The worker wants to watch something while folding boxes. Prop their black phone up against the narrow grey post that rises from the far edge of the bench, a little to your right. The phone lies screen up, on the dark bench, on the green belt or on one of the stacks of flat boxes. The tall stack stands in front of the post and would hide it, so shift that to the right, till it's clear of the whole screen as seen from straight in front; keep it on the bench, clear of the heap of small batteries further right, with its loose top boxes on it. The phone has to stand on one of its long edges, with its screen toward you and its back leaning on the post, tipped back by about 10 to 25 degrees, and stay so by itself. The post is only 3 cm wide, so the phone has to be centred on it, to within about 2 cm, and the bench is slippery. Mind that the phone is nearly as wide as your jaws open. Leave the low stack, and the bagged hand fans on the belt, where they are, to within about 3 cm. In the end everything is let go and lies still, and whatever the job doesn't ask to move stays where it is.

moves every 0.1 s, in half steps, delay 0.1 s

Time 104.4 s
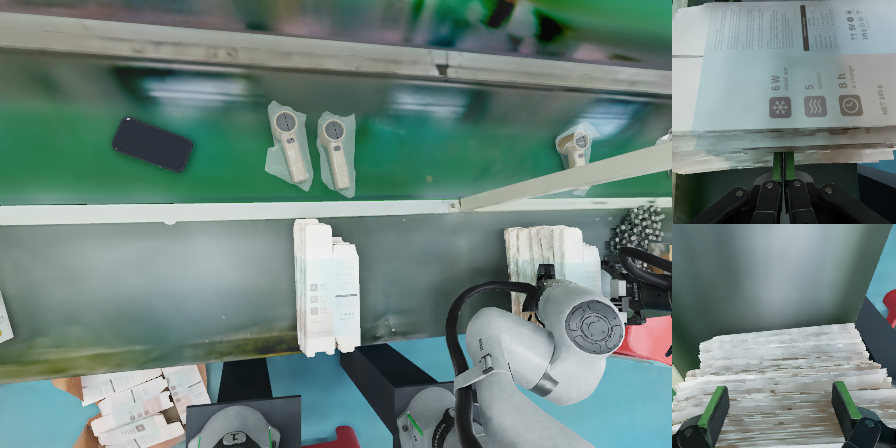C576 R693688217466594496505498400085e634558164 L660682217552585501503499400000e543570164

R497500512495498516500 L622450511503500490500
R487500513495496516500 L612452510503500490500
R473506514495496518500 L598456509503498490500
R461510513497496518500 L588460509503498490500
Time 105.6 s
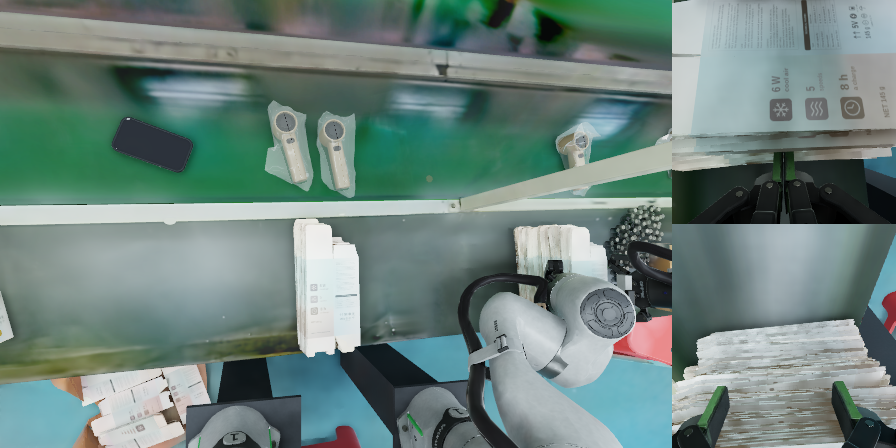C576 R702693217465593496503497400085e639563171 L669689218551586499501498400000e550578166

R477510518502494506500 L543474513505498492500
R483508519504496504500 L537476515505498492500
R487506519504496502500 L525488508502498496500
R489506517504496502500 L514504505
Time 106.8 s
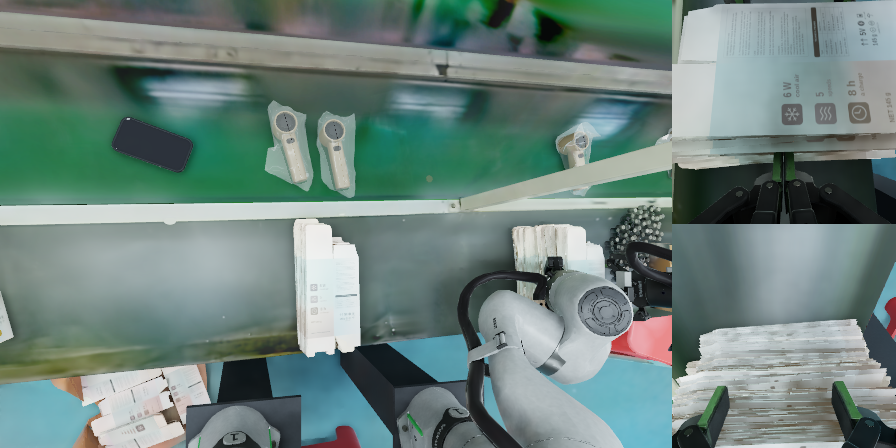C576 R703694217465594497505499400085e640564171 L670689220552586501502500400000e551579167

R503508516 L498514500
R503508514 L498514500
R501508510 L498514500
R502508506 L498514500
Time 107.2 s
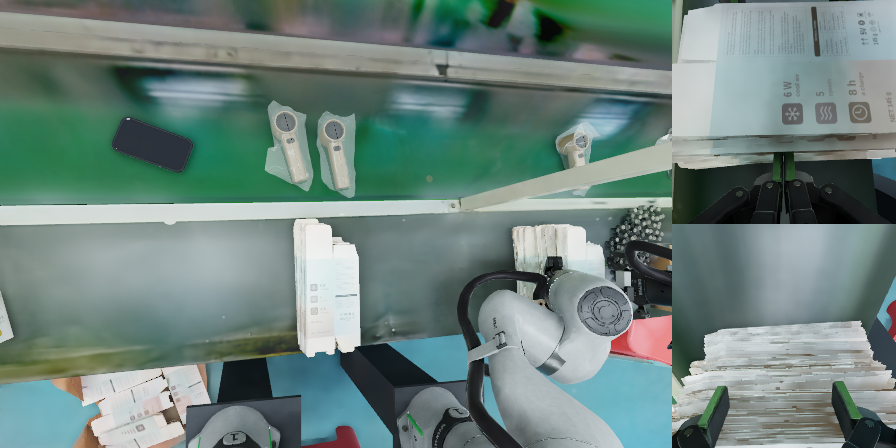C576 R703694219466594498506500400085e640564171 L670689220552586501502500400000e551579167

R502508504 L498514500
R502506502 L498514500
R502506500 L498514500
R502504498 L498514500
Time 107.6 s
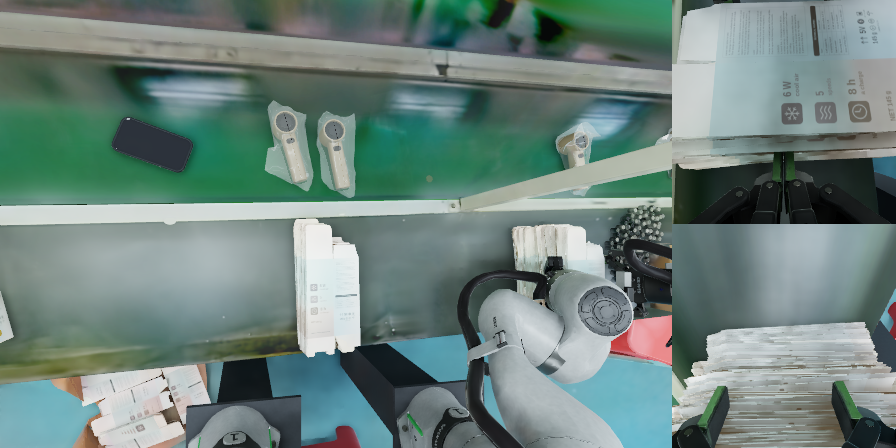C576 R702695220466594499506501400085e640564172 L670689220551586501501500400000e551579167

R504502496 L498514500
R502500496 L498514500
R502500496 L498514500
L498514500
L498514500
L498514500
L498514500
R516498499 L484510499
R530498500 L470506498
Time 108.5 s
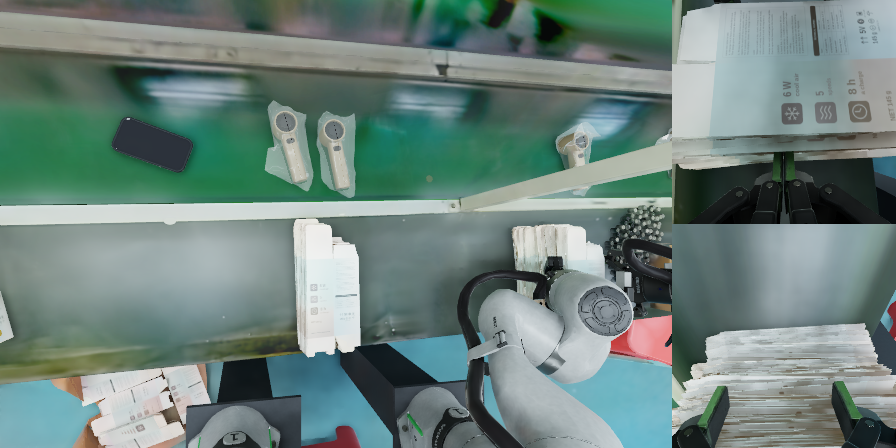C576 R703695219466594498506500400085e641565172 L670689220551586501501500400000e551579167

R552498502 L444506498
R570500501 L420502494
R556482502 L404482491
R538466503 L393460486
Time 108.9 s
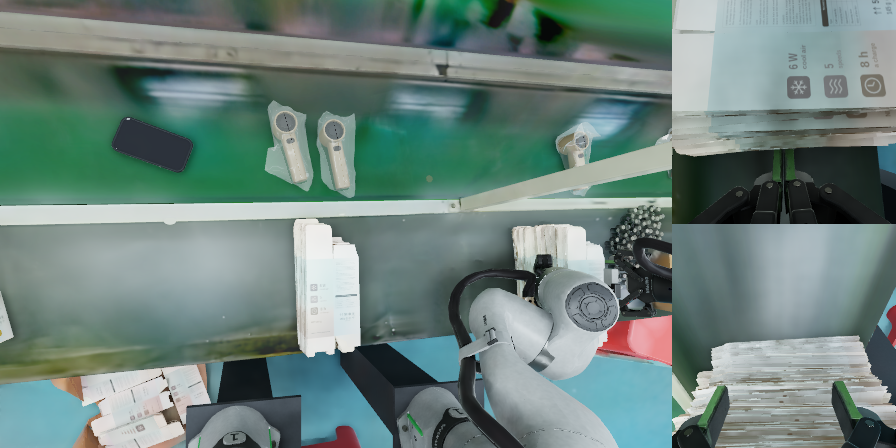C576 R710695219467594499505501400085e643566173 L664692221550587501502500400000e549578169

R518450503 L387446481
R506456502 L409448481
R502438498 L405454481502502500514
R498420494 L401460482500502502508
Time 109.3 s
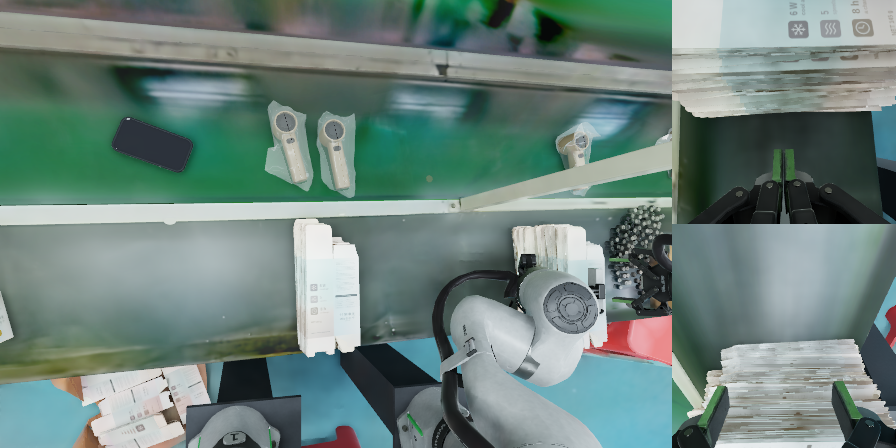C576 R714690221466594499506501400085e644567174 L652689222550587500502500400001e541571168

R499400492 L391464484500502502505
R497412490 L409468485
R485418487494504498500 L405470487498504502523
R475428486492506497500 L401472486498504504523
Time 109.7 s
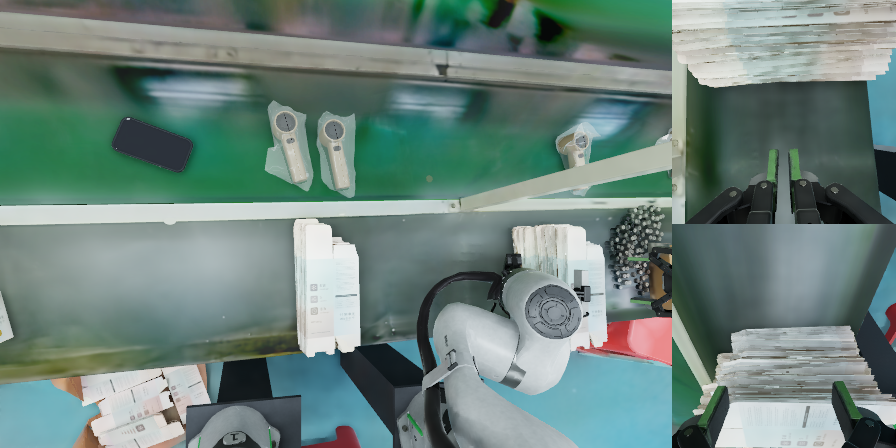C576 R715679222465594501506503400085e643565171 L641687222549587501501500400009e534566166

R465428487492506497500 L391474488498506504519
R469444488492504497500 L411474485496504502510
R451456488492506495492 L407476485496504504523
R433468485492510495492 L405478487496506504522
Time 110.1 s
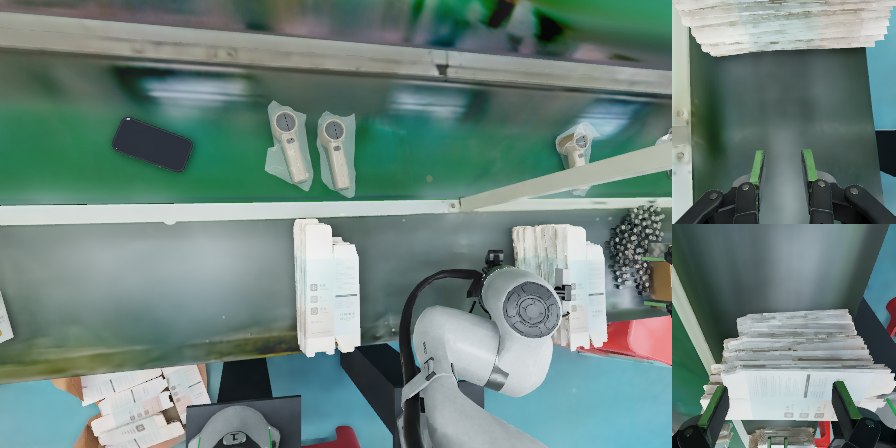C576 R713670223465594501504503400084e640562167 L629686223546589500500501400032e528562164

R415476484492512495495 L394480490496506504519
R425482482492510495500 L412480491496506504509
R417488484494510494494 L408478495496506504523
R409494485496512494493 L406478497496506504522
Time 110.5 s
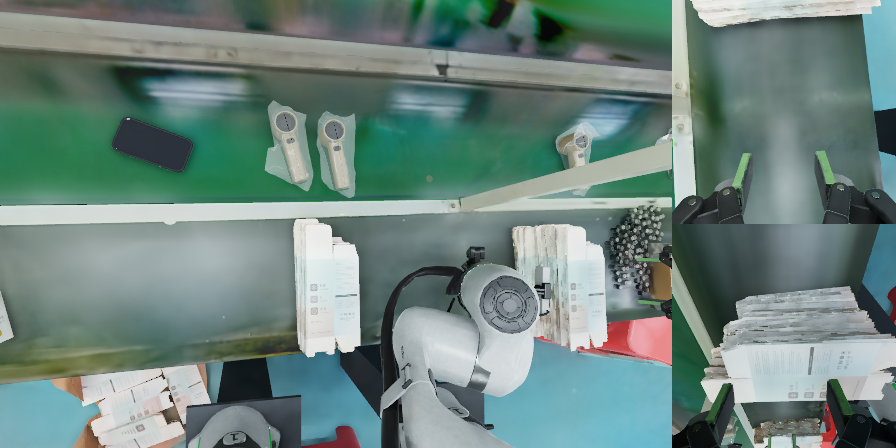C576 R704667223464593501501501400077e635559163 L617686224544590498498499400053e522559162

R397500486497514492494 L398480502496506506522
R413500485497512492500 L414482499498506504514
R407498487497512492493 L411482505498506504515
R403498487499514492493 L411482507498508506510
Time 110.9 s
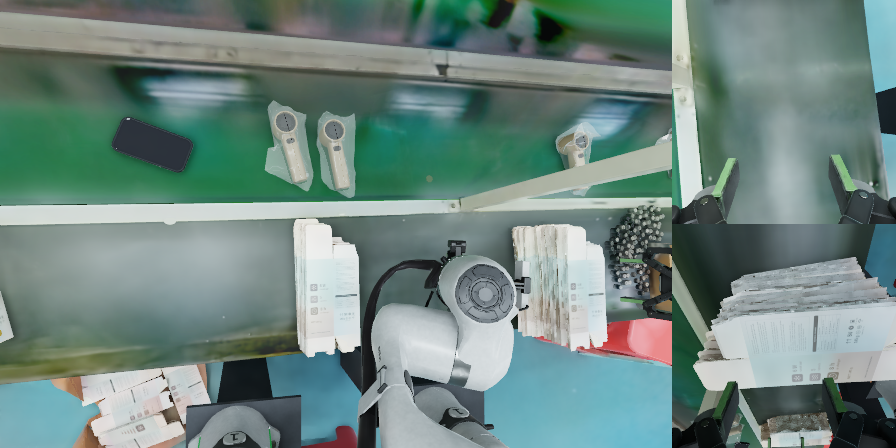C576 R693667224465593501495500400070e630555157 L606686227541591497496498400076e518557161

R395500488499516492500 L401484515498508506508
R413500485499512492500 L419482510498506504500
R409500485499512492494 L419482514498506504500
R407500487499514492494 L419484516498506506500
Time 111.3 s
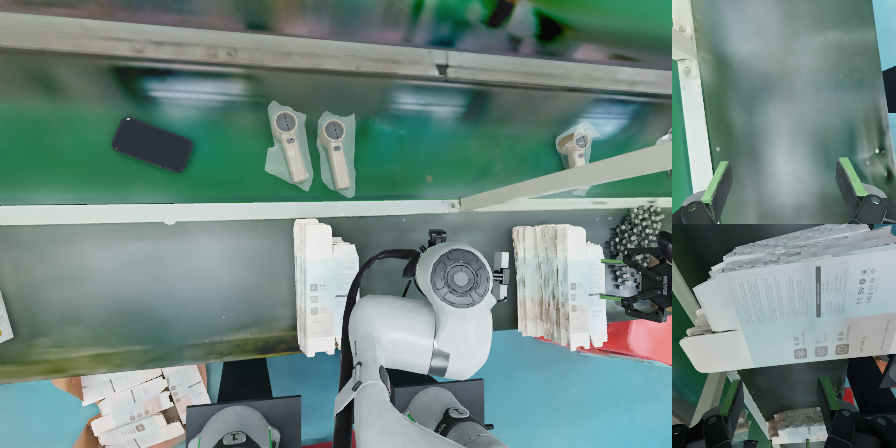C576 R681667225465594503490500401063e624553150 L595686231538592496494498400085e514556160

R397500488497516492495 L410484523496508506500
R415500488497512492500 L427484517496506504500
R415498490499512490493 L426484522496506504500
R412498491499514490493 L426484528498508504500
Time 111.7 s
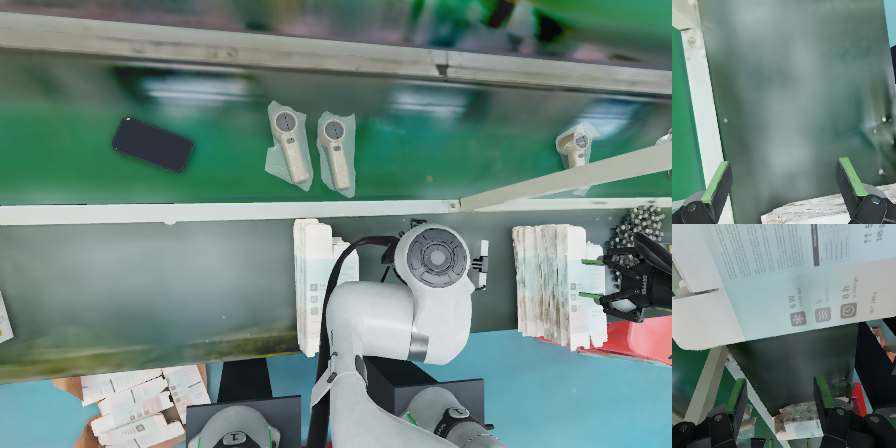C576 R669667226466594504484499401057e620551143 L584686236535593494492497400085e511555160

R402500495499516490494 L419484536498508504500
R420500492499512492500 L436482529498506504500
R418498496501512492500 L437482535496506504500
R416496500501514492500 L437482537496508504500
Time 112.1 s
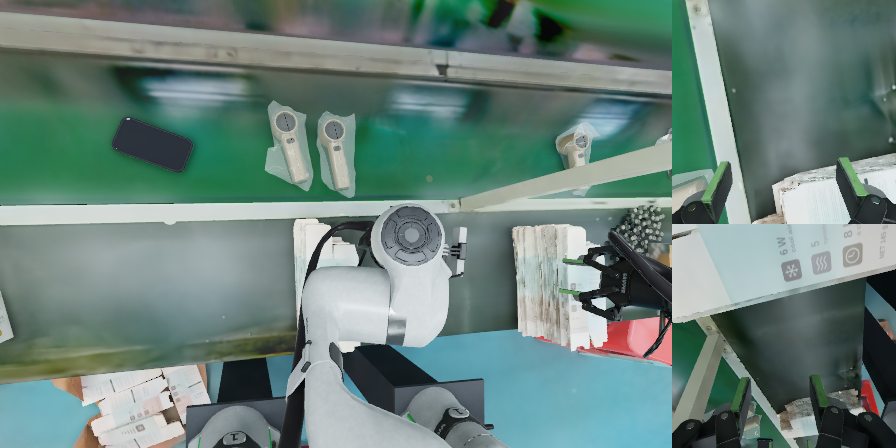C576 R657667227467594505479498402051e616551137 L573686242532595493490496401085e509555162

R405494507501516492500 L428484547496508504500
R419494504502514494500 L441488538496506504500
R417492510502516494500 L439492541496506504500
R415492512502518496500 L439494543496508504500
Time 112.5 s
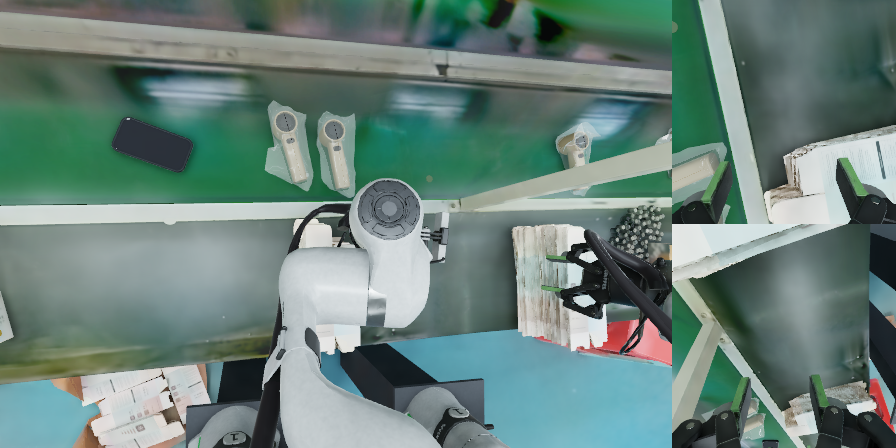C576 R646666229470595505475497403051e612551132 L563685248529595492488495401085e508555163

R404490519502518496500 L430496551496508506500
R421492512504516496500 L443494542496506504500
R419492512504516496500 L440494546496506504500
R417490510504518496500 L438494547496508504500
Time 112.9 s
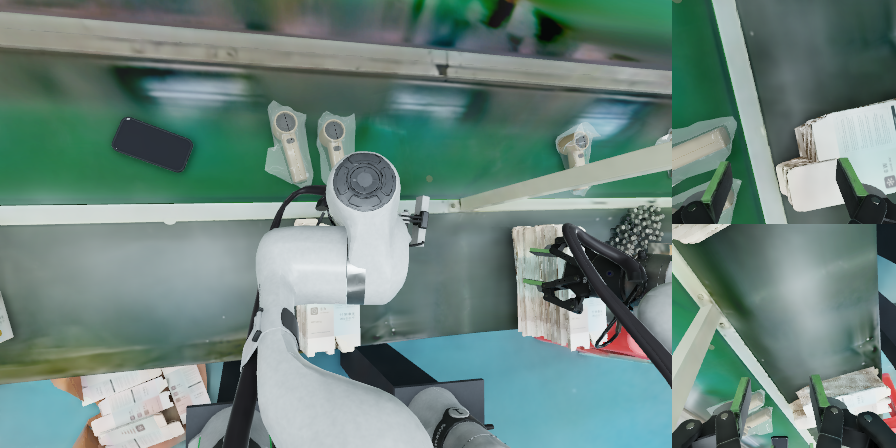C576 R635664233472596507469497405051e610551129 L554685254526596491486494401085e507556166

R407490511502518498500 L428494553496508506500
R425492506502514498500 L443494542496508506500
R424492502502516496500 L439496543496506506500
R422490498502518496500 L437496543496508506500
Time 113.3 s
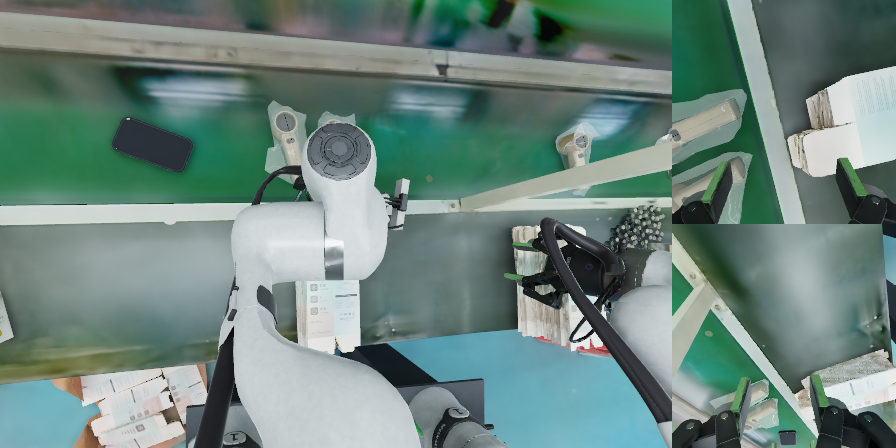C576 R624663236473596508464497407051e608552126 L544685261523597490484493402085e506558170

R410488497502520496500 L426494549496508506500
R426490492504516498500 L439494539496506504500
R425490486504516498500 L435494539496506504500
R421490480504516498500 L431494539494508506500
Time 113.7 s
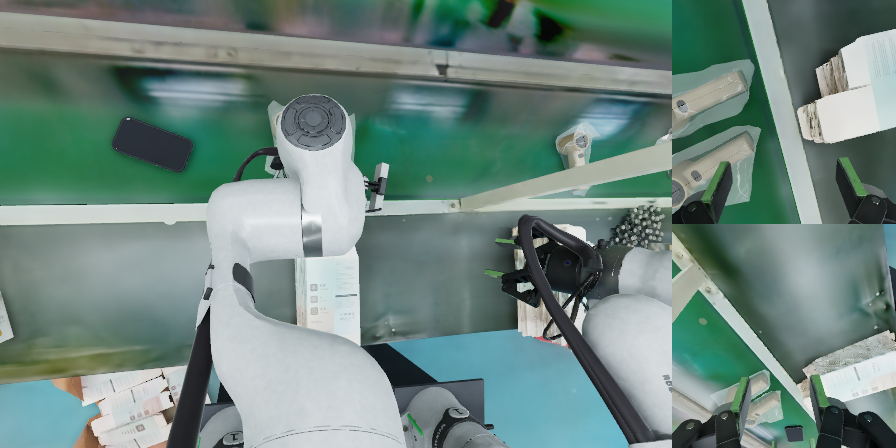C576 R612661237474596509458497409051e605552123 L534686268520597489482492402085e506559175

R411490477504518496500 L420492544494508506500
R429492479504516496500 L437492535496508504500
R428492474504516496500 L433492535496508504500
R426490470504518496500 L429492533496508506500
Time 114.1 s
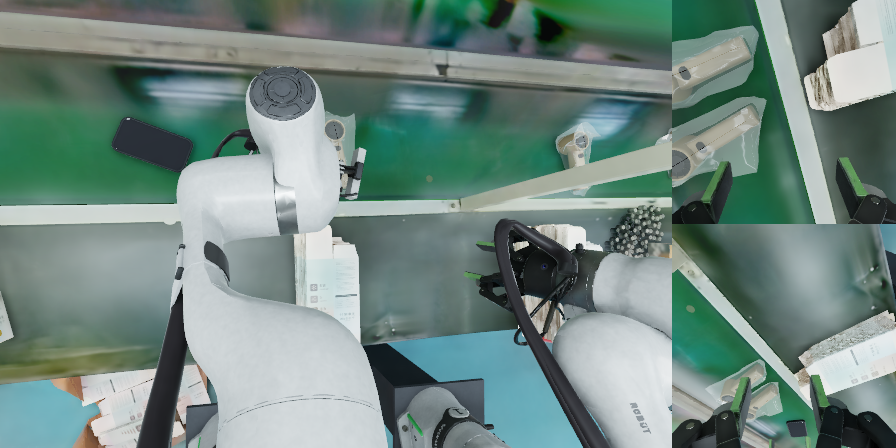C576 R601659236475596510454497411051e603553119 L524686273517598487480491402085e505561179

R414490465504520496500 L419492536495508508500
R432492469504516496500 L436492529496506506500
R430492467504516496500 L432492529496506506500
R430490467504518498500 L428492529496508506500
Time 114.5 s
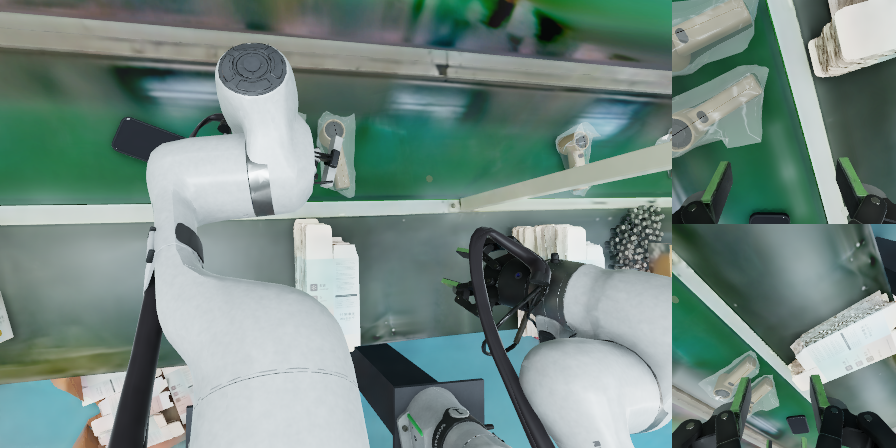C576 R589657233477597511449498414051e601555113 L513687278514598486479489403085e503563182

R418490466504520498500 L415490532496508506500
R436492469504516498500 L432490525496508504500
R464496475504512498500 L428490527496508504500
R489500483504508498500 L424490526496508506500
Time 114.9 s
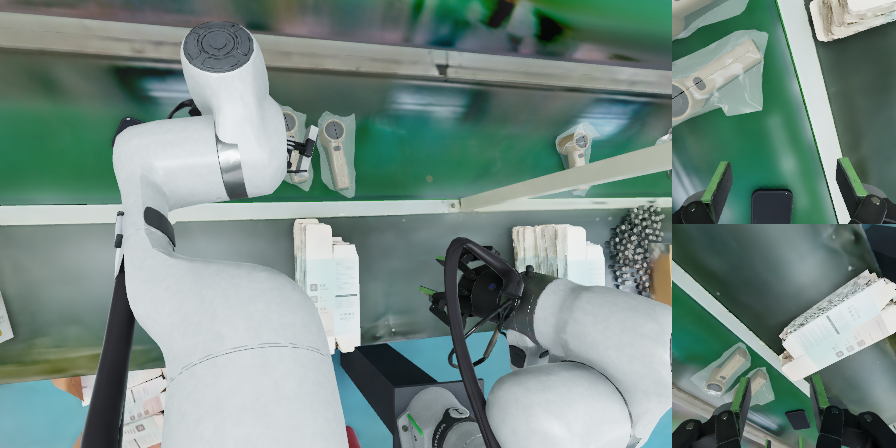C576 R578656230479597512444498417051e600557109 L502687282511598485477488403085e502565186

R501504488504508500500 L413490532495508508500
R503504490504506500500 L432490525496506506500
R503504490504506500500 L428490527496506506500
R503504492504506500500 L426490528496508506500
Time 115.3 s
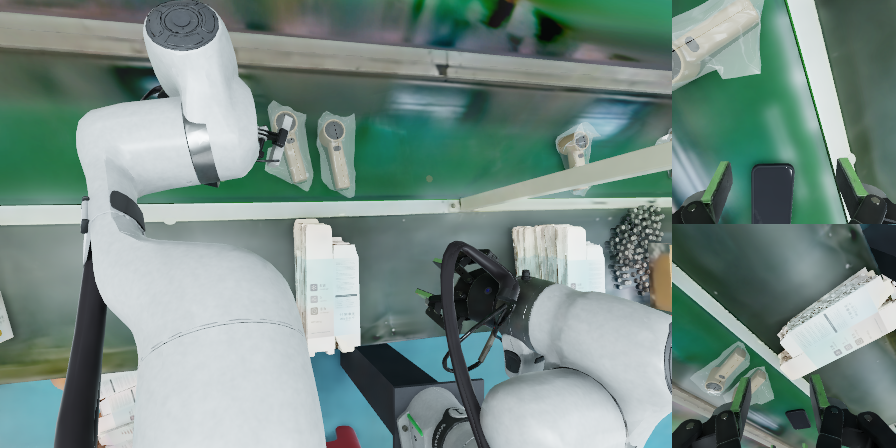C576 R577655230479597513443499418051e600558107 L491687285507598484475487404085e499568189

R501502492504506500500 L413490532496508506500
R498500494 L430490525496508506500
R498500496 L426492526496508506500
L424492528496508506500
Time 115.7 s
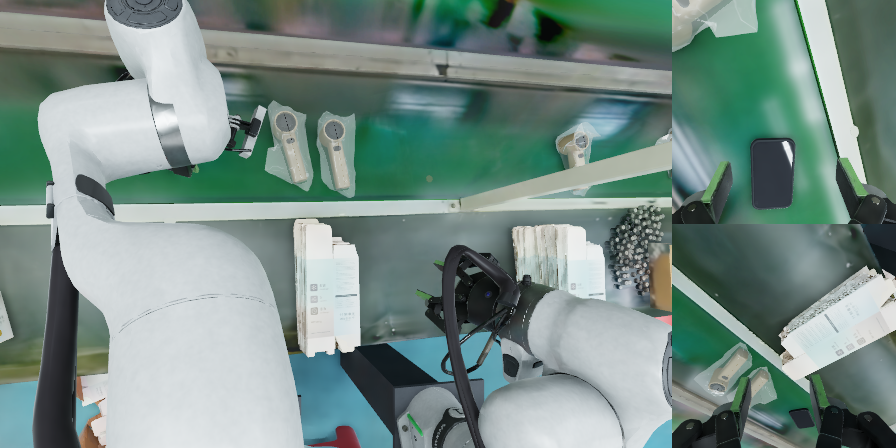C576 R577656229479597515441500419051e600559105 L480688289504599483474485405085e497571193

L415494532495508508500
L409504533495508508500
L409516533495508508500
Re490500505 L426516528496508506500
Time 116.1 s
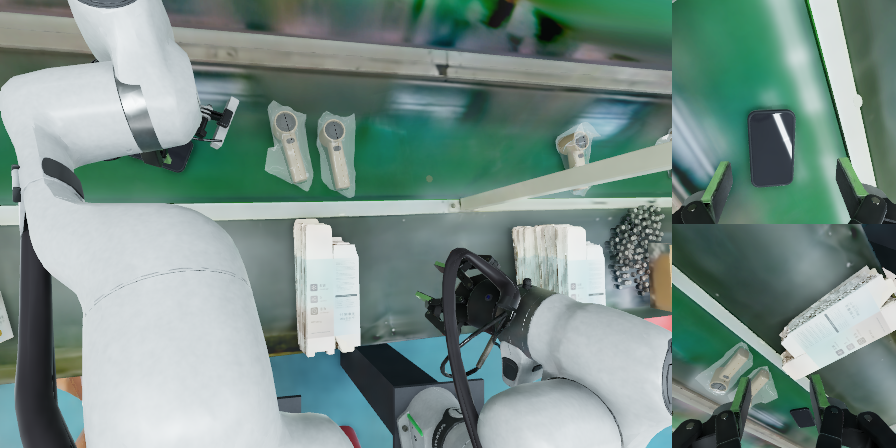C576 R577656228479597516441500420051e600559104 L468689293501599483472484405085e494575198

Re488500505 L436532527496506506500
L442544526496506506500
R504500502 L456538521496506504500
R506498502 L464552519498506504500
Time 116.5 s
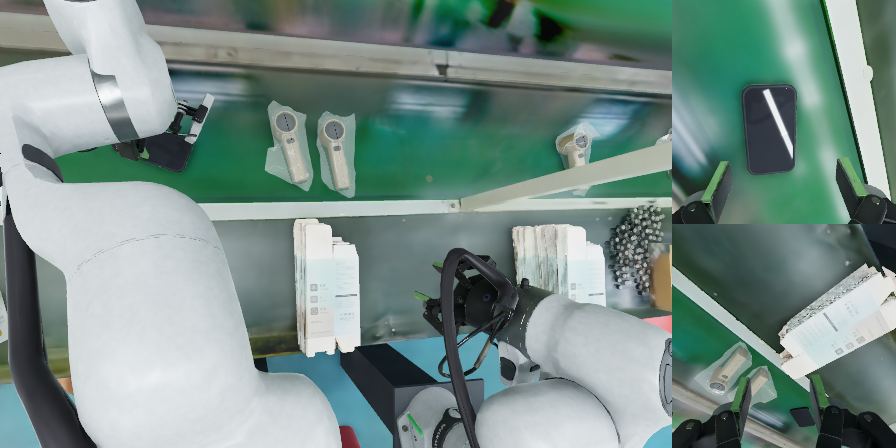C576 R577656228479597516440500420051e600559104 L458696296498598481471482406085e491581203

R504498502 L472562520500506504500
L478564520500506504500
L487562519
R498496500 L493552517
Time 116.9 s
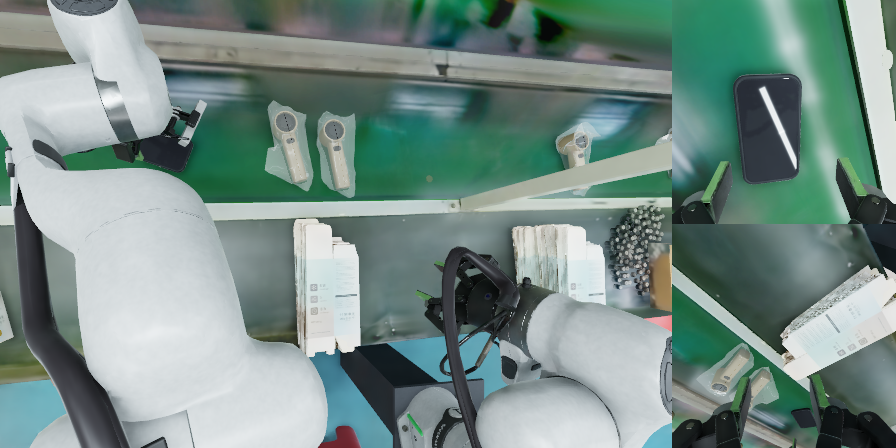C576 R578656229480597516440501420051e599559104 L454707296496598479470479407085e490587207

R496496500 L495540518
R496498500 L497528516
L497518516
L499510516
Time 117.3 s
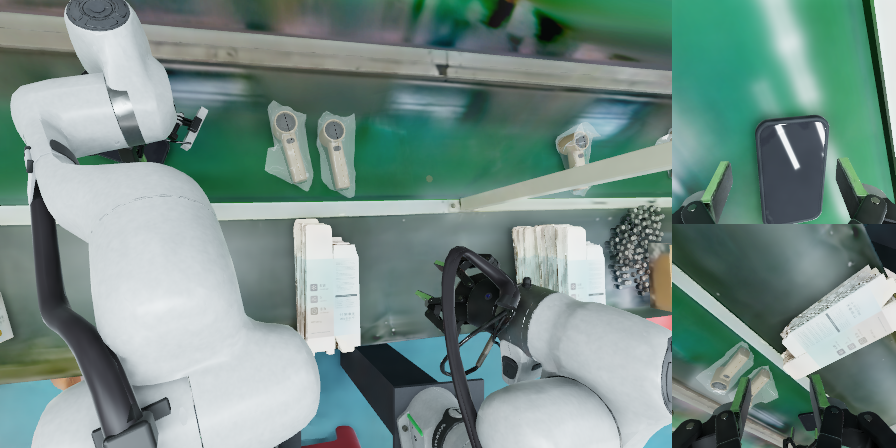C576 R577656229479597516441501419051e599559104 L454715296496598479470478407085e490592210

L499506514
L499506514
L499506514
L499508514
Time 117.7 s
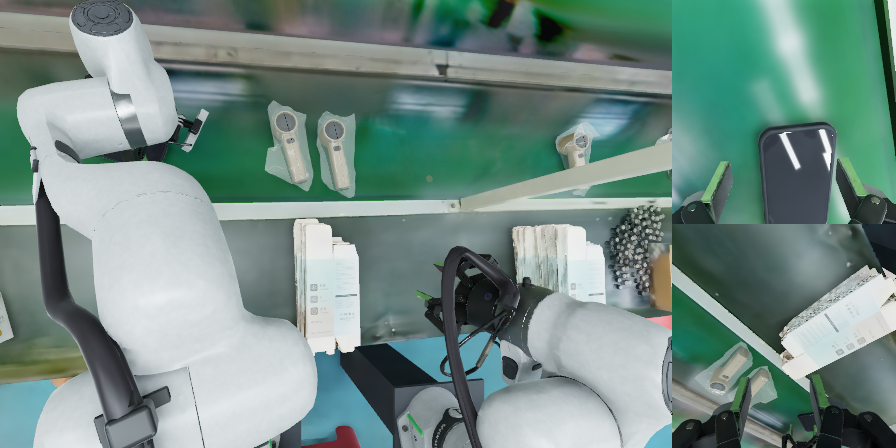C576 R577656229479597515441500419051e599559104 L453718297495598479470478407085e489594211

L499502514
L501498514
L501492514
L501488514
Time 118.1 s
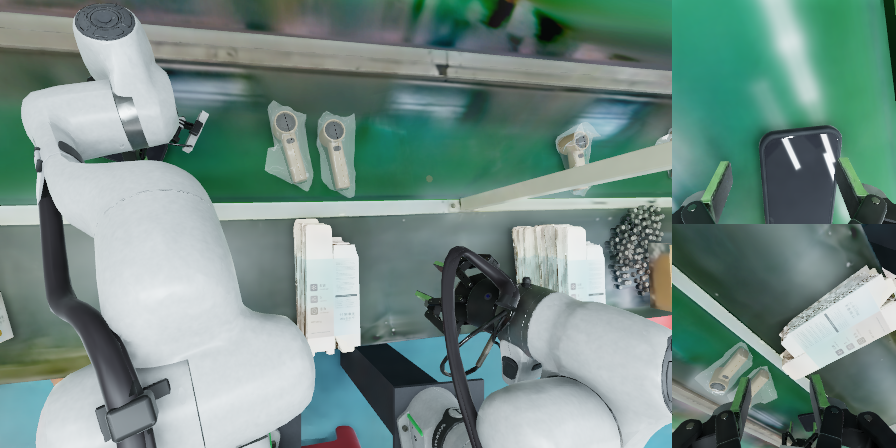C576 R577656229479597515441500419051e599559104 L453720297495598479469478407085e489595212

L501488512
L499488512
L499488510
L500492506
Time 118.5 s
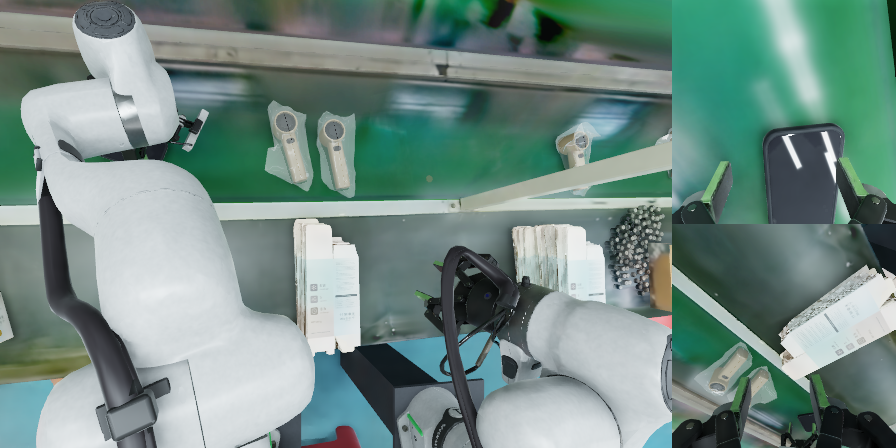C576 R577656229479597515441500419051e599559104 L453720298495598480469479407085e489596212

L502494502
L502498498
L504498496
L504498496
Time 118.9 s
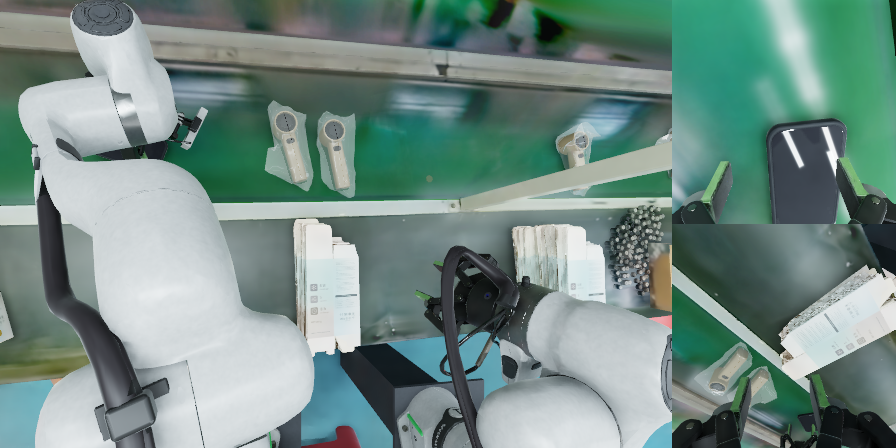C576 R577656229479597515441500419051e599559104 L453719299495598480469480407085e489596212

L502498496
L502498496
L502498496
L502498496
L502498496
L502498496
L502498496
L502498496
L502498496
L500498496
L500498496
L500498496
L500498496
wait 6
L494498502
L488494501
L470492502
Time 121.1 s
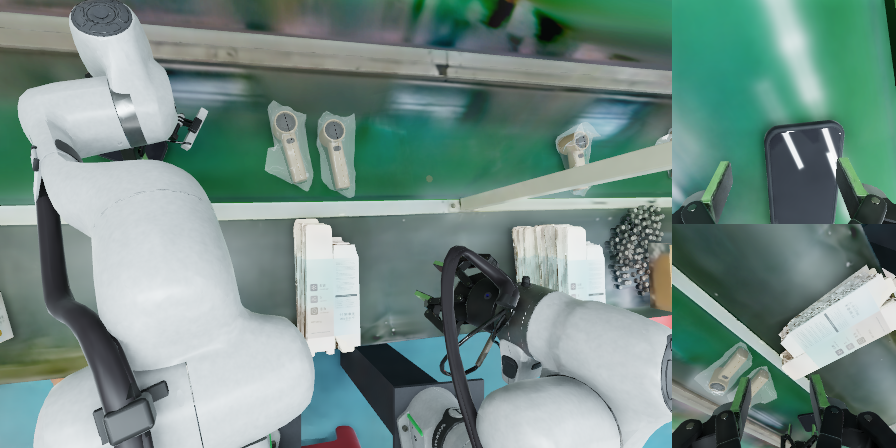C576 R577656229479597515441500419051e599559104 L453719298496598480469480407085e489595212

L456490501500502500500
L456490503
L458496505
L463500507
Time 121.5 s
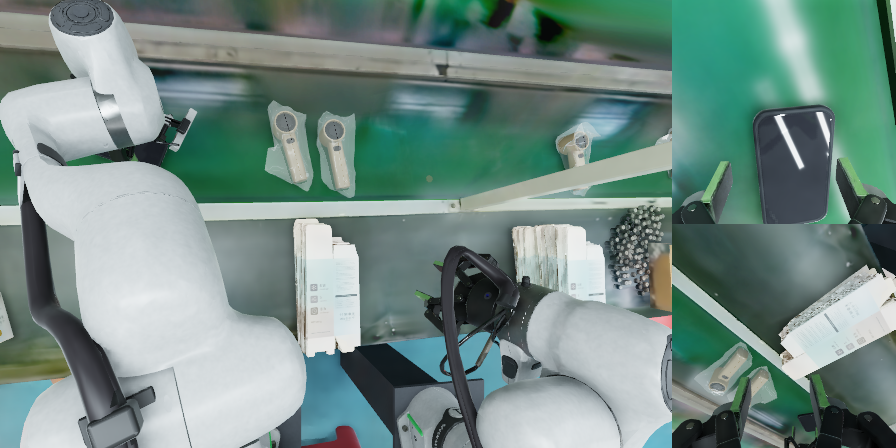C576 R577656229479597515441500419051e599559104 L448718297497598480468480407085e487595211

L469504510500504502500
L473506512
L473506514
L473508516
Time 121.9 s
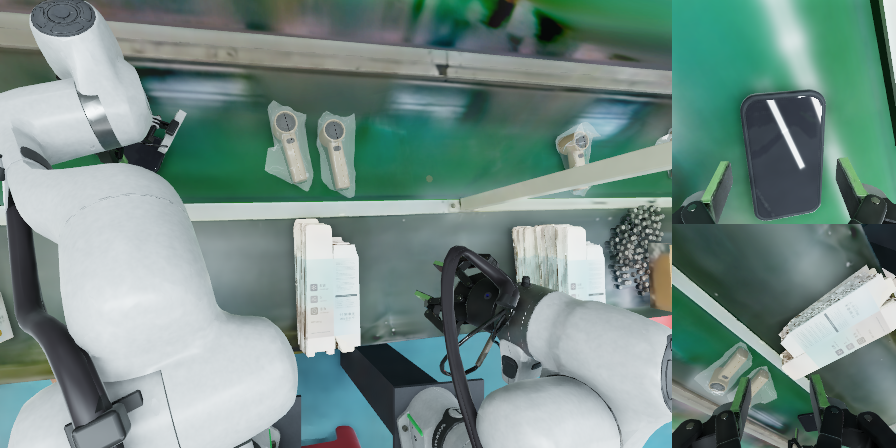C576 R577656229479597515441500419051e599559104 L444717296497598480467481408085e485595211

L471510516
L473512516
L479514516
L485514517
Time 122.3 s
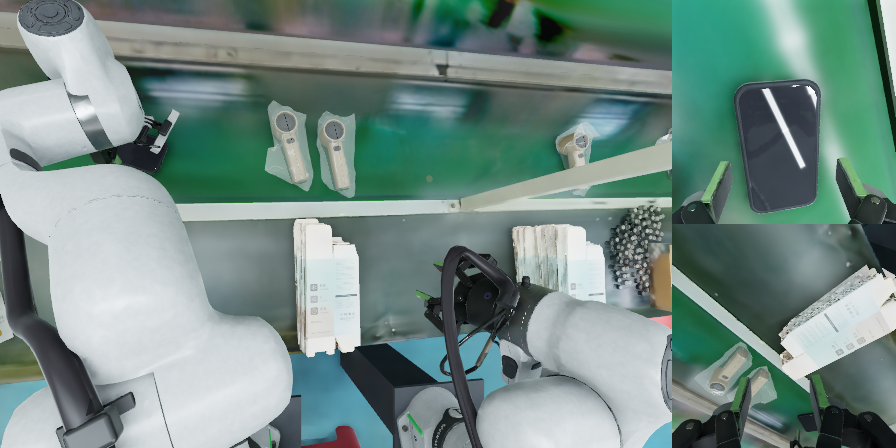C576 R577656229479597515441500419051e599559104 L442717296497598481467481407085e484595211

L489514517
L491514517
L491512517
L491508513
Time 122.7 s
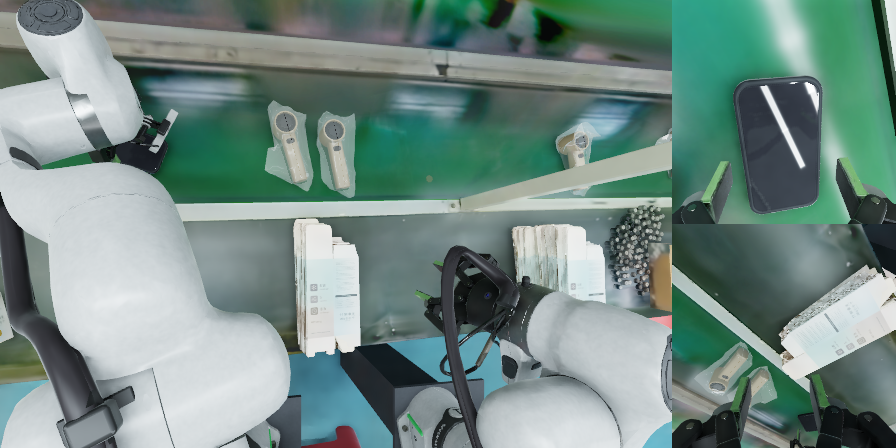C576 R577656229479597515441500419051e599559104 L441718297497598480467481408085e483596212

L491502509
L494496506
L496494502
L500494498
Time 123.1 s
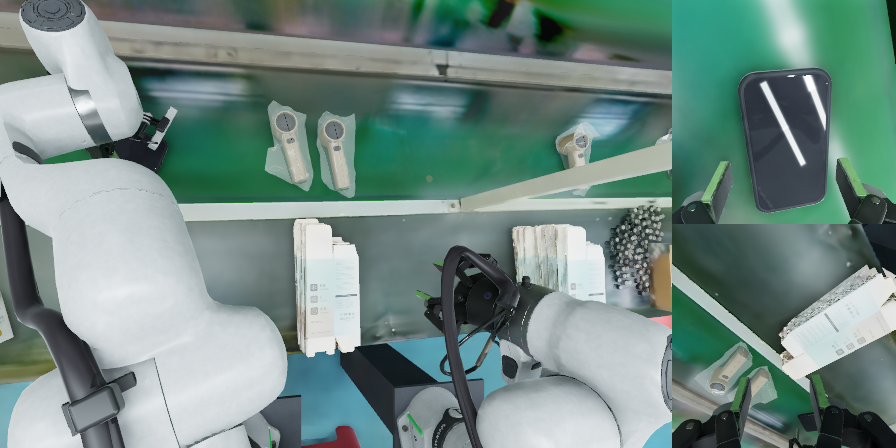C576 R577656229479597515441500419051e599559104 L440719299496598480466480408085e483598213

L502498496
L502498496
L502498496
L502498496
L502498496
L502498496
L502498496
L502498496
L502498496
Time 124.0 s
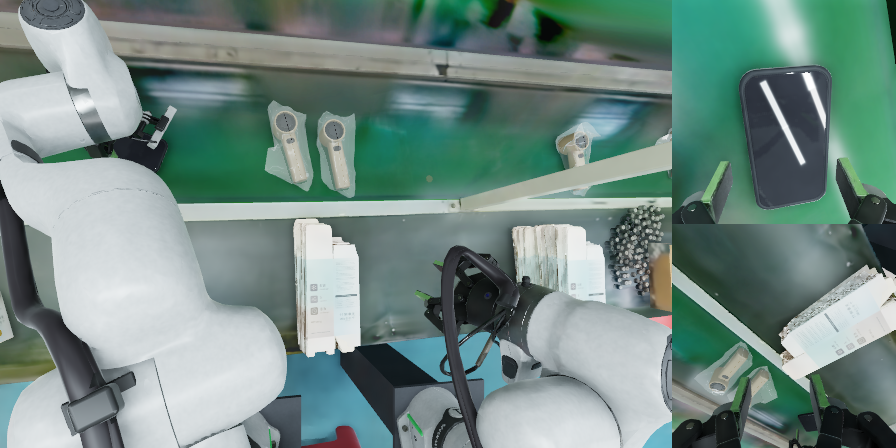C576 R577656229479597515441500419051e599559104 L440719299495598480466480408085e483598213

L502498496
L502498496
L502498496
L502498496
L500498498
hold
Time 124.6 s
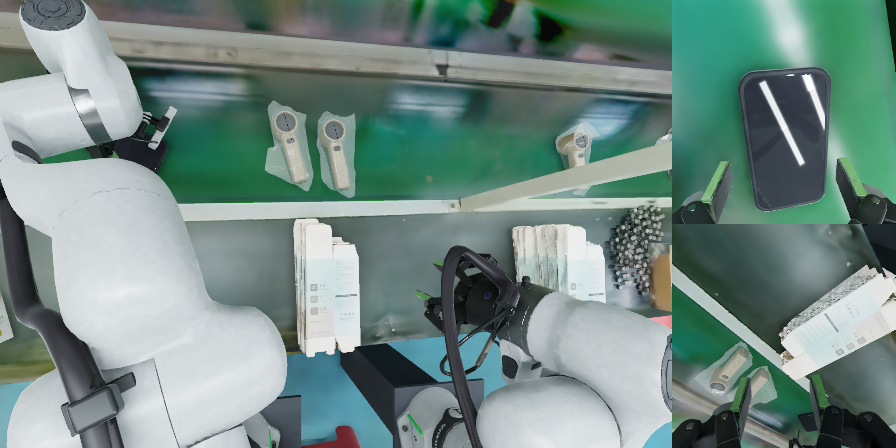C576 R577656229479597515441500419051e599559104 L440719298495598480467480408085e483598213

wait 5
L498506502
L498512502
L496516502
L496520504
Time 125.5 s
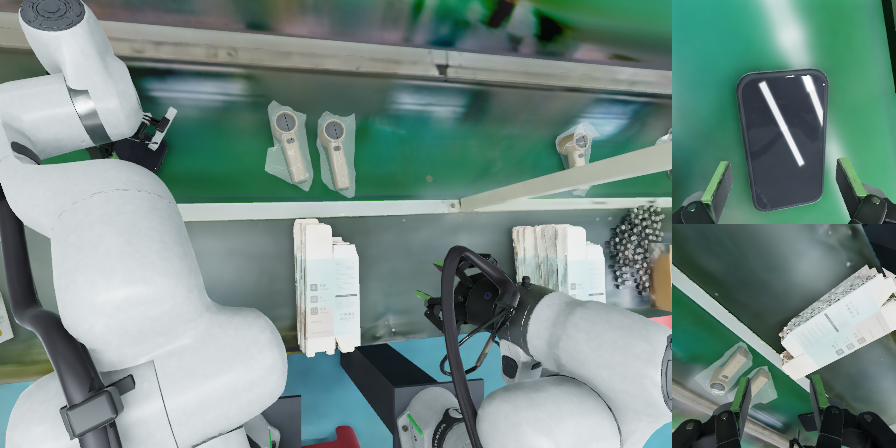C576 R577656229479597515441500419051e599559104 L440719298496598480467480408085e483598212

L494524506502498500500
L493526508
L491530509
L493534510
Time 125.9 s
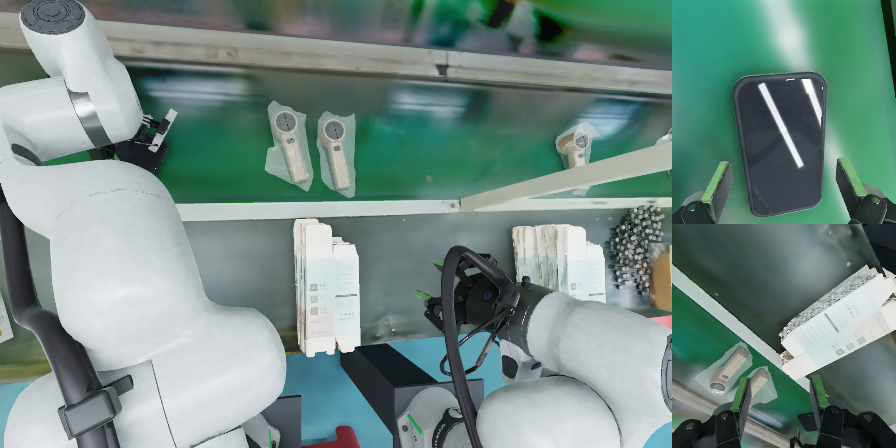C576 R577656229479597515441500419051e599559104 L440720297496598479467479408085e483598213

L493532512
L495532512
L495530512
L495530512
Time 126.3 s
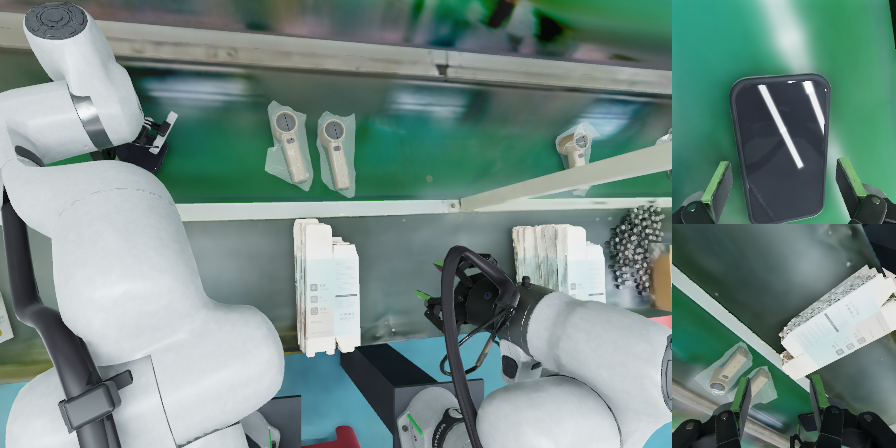C576 R577656229479597515441500419051e599559104 L440722297496598479467479408085e482599213

L493530512
L493530512
L493530514
L493530514
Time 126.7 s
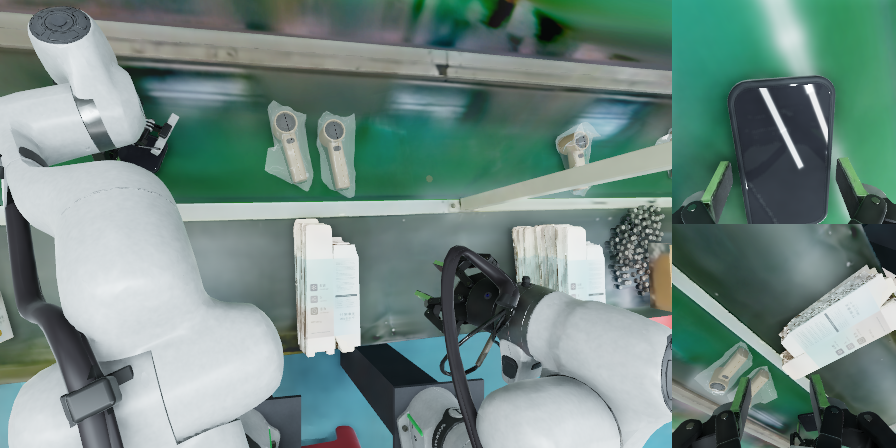C576 R577656229479597515441500419051e599559104 L440724296496598479467479408085e482600213

L493532514
L493536514
L493540512
L493544512
L500500500500500500500
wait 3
L494496494
L491494487502502502500
L489494485
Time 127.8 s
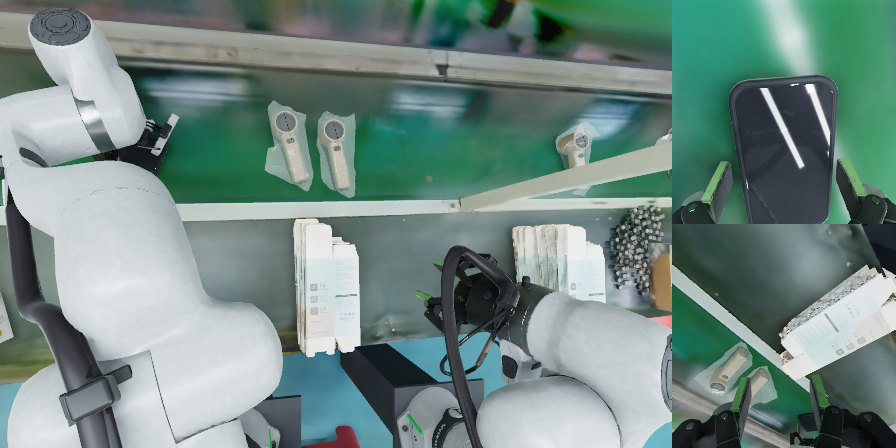C576 R577656229479597515441500419051e599559104 L440725296496598480467480408085e482600213

L491496485508502499500
L491500487514502497500
L493506491519502493500
L496508494521502492500
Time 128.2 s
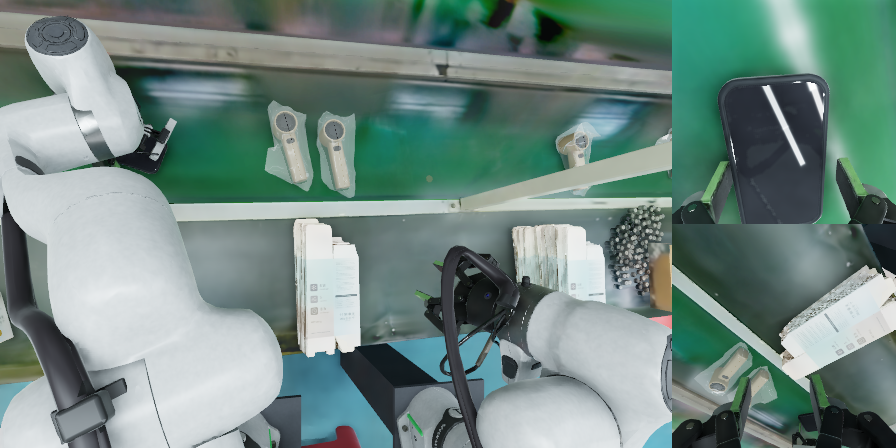C576 R577656229479597515441500419051e599559104 L439725295496598483468482407085e482597212

L500510496523502490500
L504512500523502488500
L504508498517504489500
L504504500511504493500
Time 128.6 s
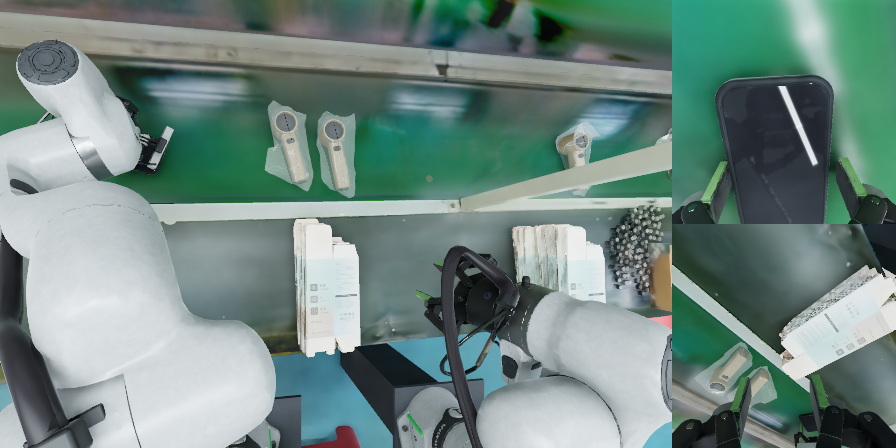C576 R577656229479597515441500419051e599559104 L439726295498600492468492406085e480594210

L502502500506502494500
L502500502506502496500
L500500504504502496500
L498500504504502496500
